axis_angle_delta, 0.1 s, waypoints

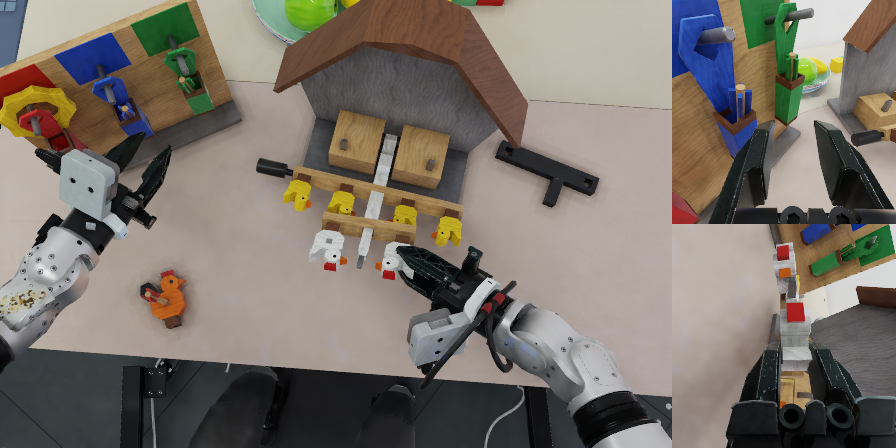R 275 -115 125, 51 79 -35, 54 2 84, 18. L 375 172 155, 90 -39 -21, -40 -92 -1, 30. Camera 141 -49 820, 24 2 -97, 7 -100 0

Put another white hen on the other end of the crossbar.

right position: 0.3 0.0 -0.2; rotation: -0.50 -0.63 0.60 0.7; gripper: 0.0
left position: -4.6 1.2 -1.9; rotation: -0.07 0.11 -0.99 9.2; gripper: 3.2
